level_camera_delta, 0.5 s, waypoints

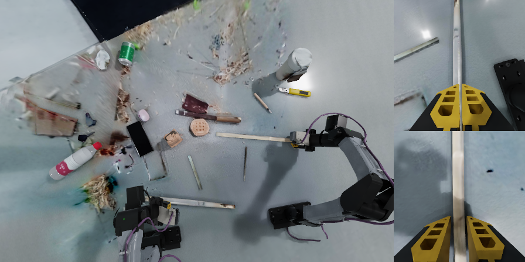R 476 898 59, -48 88 5, 8 -1 100, 21. L -110 822 -229, 52 85 -6, -10 -1 -100, 0. Camera 913, 1 99 11, 100 -1 0

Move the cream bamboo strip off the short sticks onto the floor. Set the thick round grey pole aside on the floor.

R500500500500500500523 L500500500500500500541
